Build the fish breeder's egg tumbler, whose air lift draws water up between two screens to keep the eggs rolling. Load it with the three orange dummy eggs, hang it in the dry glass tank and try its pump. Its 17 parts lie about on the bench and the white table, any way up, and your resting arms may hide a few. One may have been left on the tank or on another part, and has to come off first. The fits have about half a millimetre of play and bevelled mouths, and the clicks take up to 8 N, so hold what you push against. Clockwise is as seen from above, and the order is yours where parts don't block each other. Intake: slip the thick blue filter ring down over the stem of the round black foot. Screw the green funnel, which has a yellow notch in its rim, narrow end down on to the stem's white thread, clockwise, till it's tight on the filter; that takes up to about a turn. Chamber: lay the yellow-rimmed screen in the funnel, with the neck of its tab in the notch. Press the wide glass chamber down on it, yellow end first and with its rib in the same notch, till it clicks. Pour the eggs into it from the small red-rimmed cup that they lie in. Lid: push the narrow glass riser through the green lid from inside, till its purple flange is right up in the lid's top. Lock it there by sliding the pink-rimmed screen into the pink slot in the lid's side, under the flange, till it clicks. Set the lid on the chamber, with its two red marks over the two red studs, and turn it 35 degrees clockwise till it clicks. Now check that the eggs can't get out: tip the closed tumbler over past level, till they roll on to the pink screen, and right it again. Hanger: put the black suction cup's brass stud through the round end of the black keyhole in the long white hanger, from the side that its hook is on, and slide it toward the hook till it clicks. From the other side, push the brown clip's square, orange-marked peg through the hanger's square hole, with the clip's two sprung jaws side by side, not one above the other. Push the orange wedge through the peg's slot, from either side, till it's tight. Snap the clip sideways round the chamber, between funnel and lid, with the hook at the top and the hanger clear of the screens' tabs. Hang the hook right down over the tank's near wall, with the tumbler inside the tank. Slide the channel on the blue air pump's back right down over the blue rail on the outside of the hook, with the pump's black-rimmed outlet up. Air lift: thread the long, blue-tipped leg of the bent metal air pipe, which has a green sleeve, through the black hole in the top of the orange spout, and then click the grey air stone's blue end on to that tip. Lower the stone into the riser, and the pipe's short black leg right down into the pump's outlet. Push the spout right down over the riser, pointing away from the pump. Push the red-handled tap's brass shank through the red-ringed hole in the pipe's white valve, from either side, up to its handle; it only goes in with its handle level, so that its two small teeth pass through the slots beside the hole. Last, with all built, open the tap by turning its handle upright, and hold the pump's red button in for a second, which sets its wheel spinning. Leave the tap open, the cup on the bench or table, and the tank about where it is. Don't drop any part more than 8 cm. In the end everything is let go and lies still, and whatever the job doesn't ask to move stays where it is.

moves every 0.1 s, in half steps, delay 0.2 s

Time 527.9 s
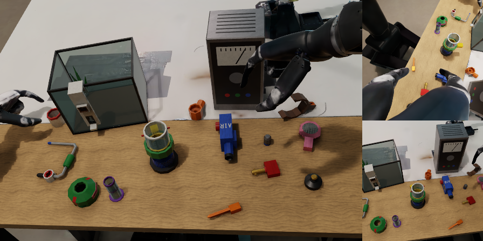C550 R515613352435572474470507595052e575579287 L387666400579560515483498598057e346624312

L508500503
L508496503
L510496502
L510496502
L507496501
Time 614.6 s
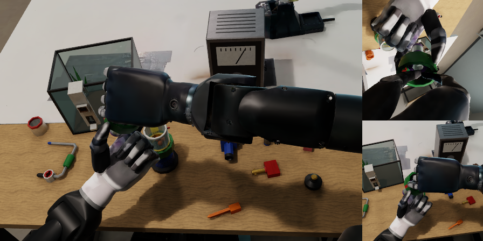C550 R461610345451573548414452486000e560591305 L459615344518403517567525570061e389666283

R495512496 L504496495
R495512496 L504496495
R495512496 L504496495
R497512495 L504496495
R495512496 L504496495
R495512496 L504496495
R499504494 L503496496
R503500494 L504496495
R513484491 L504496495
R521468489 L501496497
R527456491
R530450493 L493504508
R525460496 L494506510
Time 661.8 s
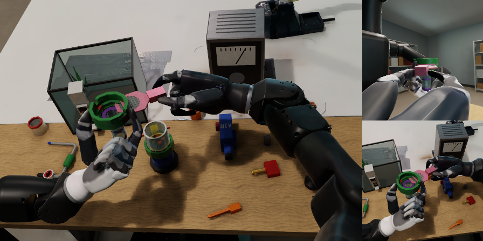C550 R476615357427454449441504581017e541625306 L453613346507412547599502490061e369632325

R495502491503498494490
R494502489504506491490
R490504489501502497490
R488508490497494504490
R483508493496486509490
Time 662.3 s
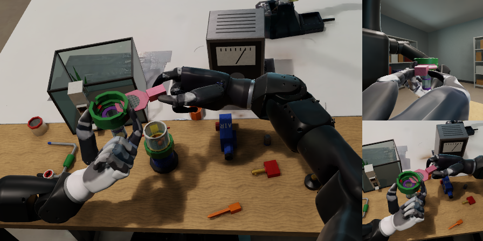C550 R477614357425458449443504582017e542624306 L453612346507412547599502490061e369632325

R480506492496482509490
R477500492503490496490
R477494487510496484490
R478496484508498485490
R480500483503496494490e513490500 L504502500
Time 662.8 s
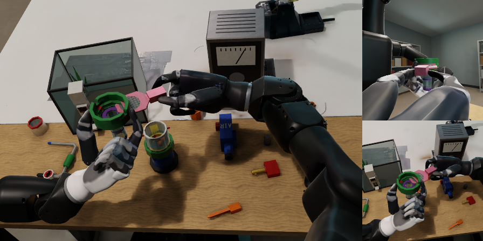C550 R476614357427456447440505580017e539624307 L453612346506412547600502490061e369632325

R477506483501496502490 L504504500
R477508483498494505490 L504504500
R478506484499494503490 L504504500
R476504485499492503490 L504504500
R478504484500492500490 L504504500
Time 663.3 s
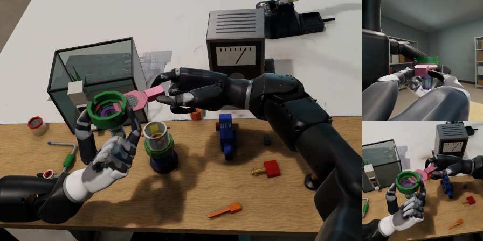C550 R476614357426457448441505581017e542622307 L453612346506412547600501490061e369632325

R478504484500492500490 L504504500
R478504484502492499490 L506504499
R478504484502492499490 L504504500
R478504484502492499490 L504504500e504494507
R478502484502492499490 L506504499
R480502483502492499490 L505500502
R480502483502494499490 L505500502
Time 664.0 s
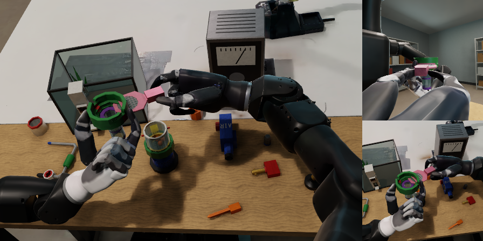C550 R476615357426456449441505580017e542623307 L452612345506412548600501490061e368632325

R480502483502494499490 L505500502
R481502485500492500490 L505500502
R479502486500492500490 L505500502
R479502486502492499490 L505500502
R478502484503492501490 L505500502
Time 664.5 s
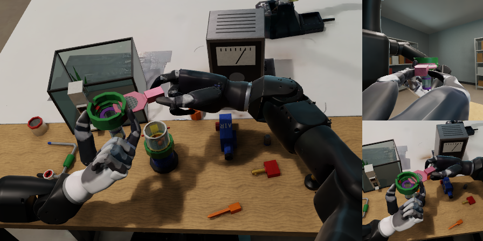C550 R476615357426456449441505581017e542623307 L452612345506412548600501490061e368631325

R478502484502492499490 L507500501
R480500483502492499490 L507500501
R481500485502492499490 L507500501
R488500490500496500490 L504500500
R495500496500498500490 L502500499
R495500496
R493500495 L503502501498500501490
R493500495503498501490
R493498495507498501490 L501502502496500500490
R493496495511498499490 L500502500494500501490
R491494496513498500490 L500500500489500501490
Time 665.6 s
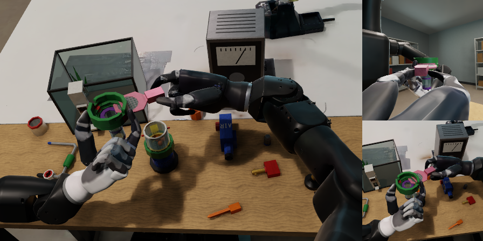C550 R476615357426456449441504581017e542623307 L453613346506413548600502490061e368631325

R491492496517498498490 L499500498489500501490
R491490496519498497490 L499500498487500500490
R489490497519496497490 L497500499487498500490
R490490494521496498490 L496500497487500500490
R488488495521498498490 L496500497484500499490
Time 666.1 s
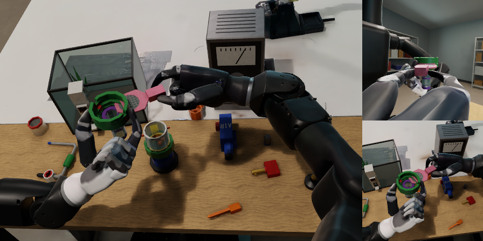C550 R476614357425463445442497581017e541622308 L453613346507417555600503491061e367631325

R490490494521496498490 L498500496484500499490e491516482
R490490494521496498490e483502507 L498502496487500500490e492520480
R488490495520496499490e483504507 L496502497487500500490
R490490494516498501490 L498500496486500499490
R490494494515498499490 L498502496488500499490
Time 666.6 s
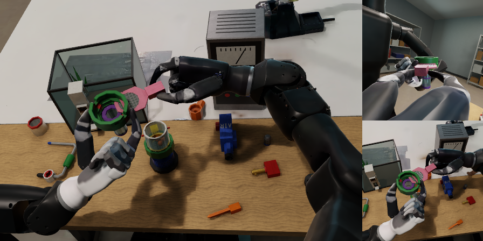C550 R476611358425475440442484580017e539620309 L453612346508424565600502491061e366633322

R490492494512498498490 L498502496491500500490
R491494496511498499490 Le495516482
R491494496509498500490e488506502 Le494518480
R491498496504496500490e488508502 L499504498
R490498494
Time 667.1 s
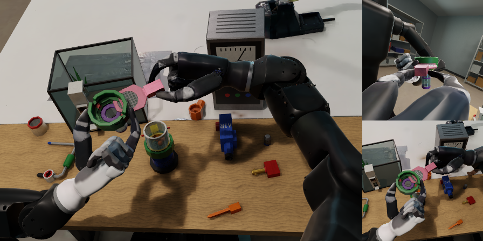C550 R476610357424480438442478578017e539620310 L453612346508428569600503492061e365634321

R491498496
R493498495
R493498495
R493498495
R493498495
R493498495
R493498495
R493498495
R493498495
R493498495
R493498495
R493498495
R495500496
R497502495497494499490
R500502496497494499490
R497504495497494499490
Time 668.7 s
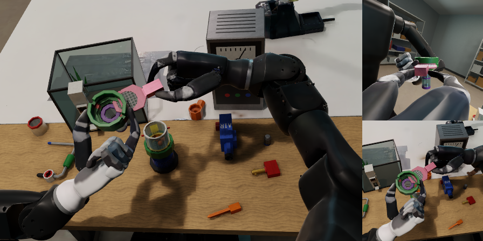C550 R476611357425480437441477577017e537621310 L453613345508429570600502491061e365635320

R495502496
R492504493
R489504492 L498498501
R484504490
R481504490
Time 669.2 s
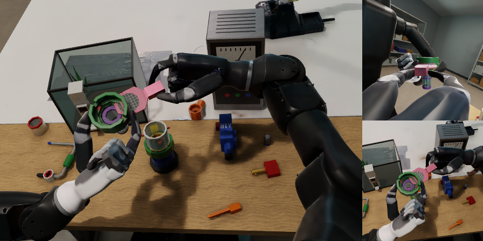C550 R476611357426480436440478577017e537621311 L453613345508429570600502491061e365636319

R478506489
R476508488e485516497
R476508488e483516498
R473508487
R475508486499494498490 L504500500
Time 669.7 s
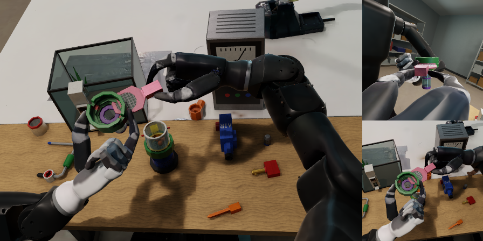C550 R475610357425480437441478578017e537622310 L452612345507429570600501491061e365636319

R476508485501494497490 L504500500
R477508487501494497490 L506502499
R477508487501492497490 L507502501
R479508486501492497490 L509502500
R479510486501492497490 L509502500
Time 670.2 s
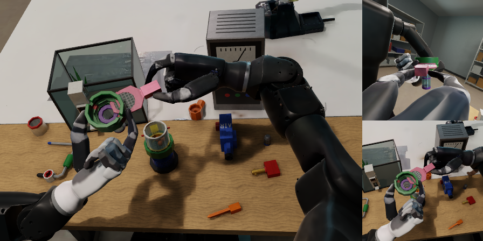C550 R475610357425479438441478578017e536623310 L452612345506429570600501492061e364636319

R479510486501492497490 L507502501
R478510484501494497490 L508502498
R478508484501494497490 L508500498
R479508486501492497490 L508500498
R479508486501492497490 L509502500
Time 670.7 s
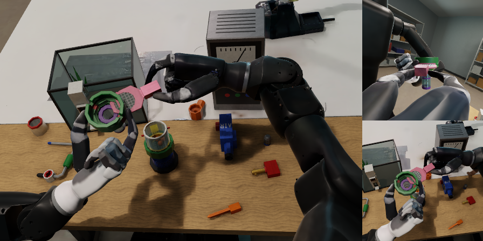C550 R475611357425479438442478578017e536623310 L452612345506428570600501492061e364636319

R479510486501492497490 L508502498
R479508486501492497490 L508500498
R479508486501492497490 L509500500
R481508485501492497490 L508500498
R481508485501492497490 L508500498
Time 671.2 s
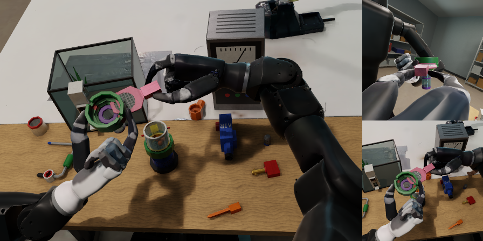C550 R475611357425478438442478578017e536623310 L452612345506429570600501492061e364636319

R488504490502496499490 L504500500
R496500497500500500490 L502500499500500500490
R496502493501498502490 L502502495
R493504488 L502504490498498501490
R491508478497494504490 L501506481496496505490e496524475
R491512471496494505490 L499508473494496505490e494530467
R490516464494492505490 L499512464492494506490
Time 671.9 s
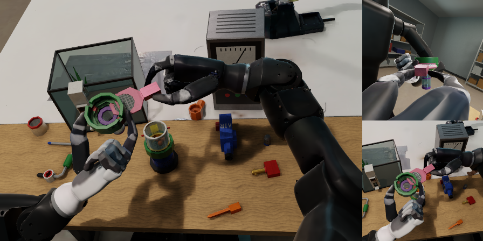C550 R475611356426477437441477577017e536625308 L451612343506429570600502493061e364637317

R490520460493492508490 L499514460490494507490
R488520461493492508490 L500514462492496506490
R490518464492492506490 L498514467492496506490e498536454
R491514471494492505490 L499510471494496505490e501538450
R490512481496494502490 L498510483494498501490
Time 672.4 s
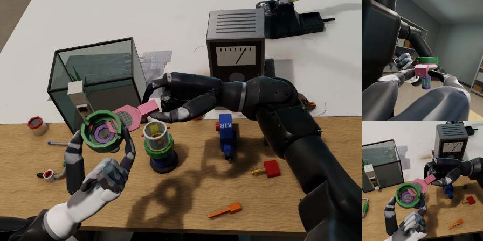C550 R474614348431470434438477575017e537630304 L451614335507432573600508498061e363643310

R492510484 L500508487494498501490
R492508481496496502490 L500506487
R492508480497496504490e493520486 L501506484497498504490e504528460
R494510480497496504490 L501506484496498505490e505532450
R491512482496494502490 L500508487494496501490
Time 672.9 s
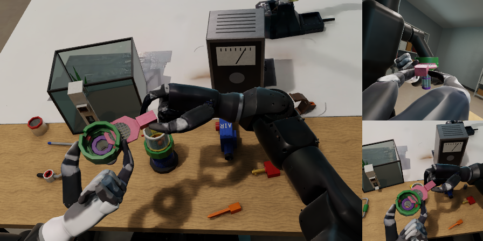C550 R473616345433467433437477574017e537633302 L451614331507434575600510500061e363648303

R492510484 L501508488
R493504488 L501506493
R494504492 L501504497e501510481
R495502494 Le503510485
R495502494
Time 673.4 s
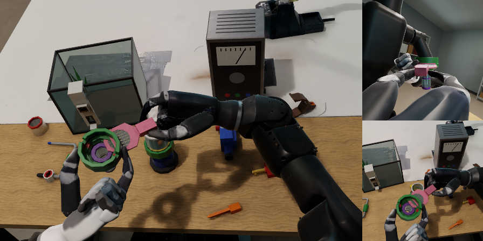C550 R472617343435465433436478574017e536635300 L450615329506436576599511501061e364652297

R495502494
R495502494
R495502496
R495502496
R495502496
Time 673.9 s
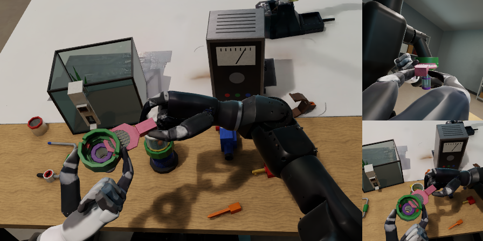C550 R472617343435465433436478574017e536635300 L450615328506436577599510501060e364653295

R495502496
R495502496
R495502496
R495502496
R495502496 L500502500499500503514
R495502496 L500502500499500503511
R495502496 L502502499498500501507
hold
R506498508
R505498506
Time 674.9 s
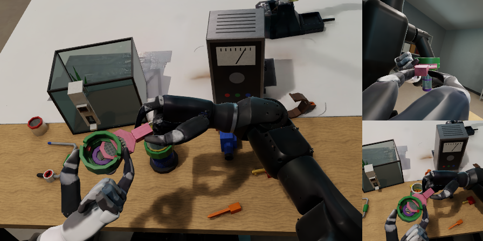C550 R470618341436466431434478572017e536636300 L451615328506436577599511501062e364653295

R505498506 L498502501503506501500
R505498504 L498502501505512502500
R502498504 L497500504511522503500
L497500506514528504500e463458529
L496500509518530504500e466454534
L496502509518530504500
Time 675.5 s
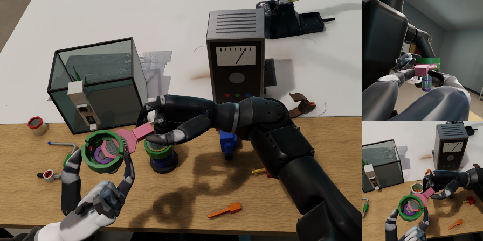C550 R471618341436466431434479572017e536636300 L451616328518433572598511486062e360648300

L497500511517530502500
L497498511517530502500
L497500508513524502500
L497500508510516502500e499454550
L500498504504508500460e501466536
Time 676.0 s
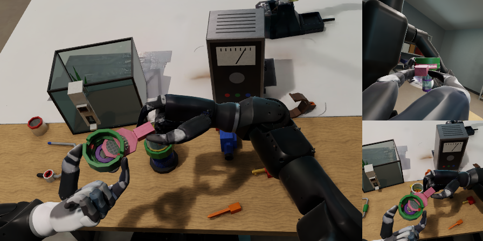C550 R471618341436466432434479572017e536636300 L451616330536425556591516462062e355638308

L501496502505504502460
L500496500503502501460
L498498501502500499460
L497498499502500499460
hold
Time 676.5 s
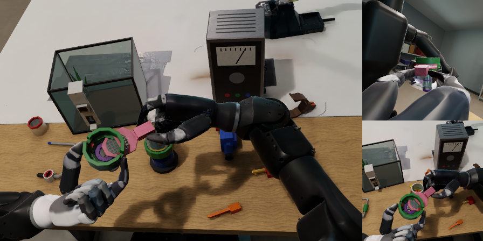C550 R471618342436466432435478573017e536636300 L451616331538424553590516459061e355634313

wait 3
R499500498
R498498496501500497490
R494496497504500495490 Le501480520
R493494495506500495490 Le502474526
R492494493505498497490 L503498501
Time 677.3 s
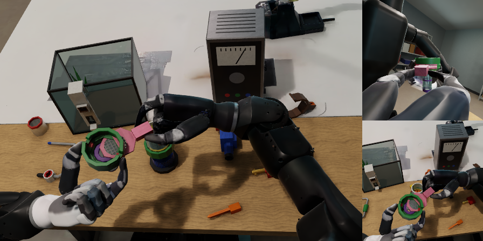C550 R470618341435467431434478572017e536636300 L450617330537424553590516459061e355633313

R489494492
R486498491
R483500489 Le505472527
R485500488 L501502502e508468532
R486500487502496499490 L505500504502500504490
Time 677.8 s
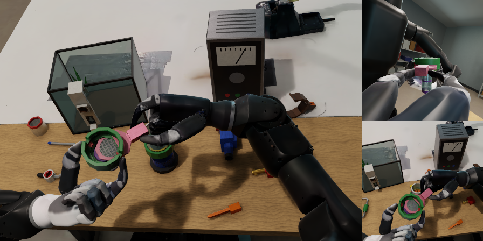C550 R468617340435470431434478572017e537635300 L450616330537424553590515459061e355630316

R489500488 L503502505
R493500490 L499506507
R496500493 L498504505e506480520
R495502494 L498504505e505480518
R495500494 L501504506
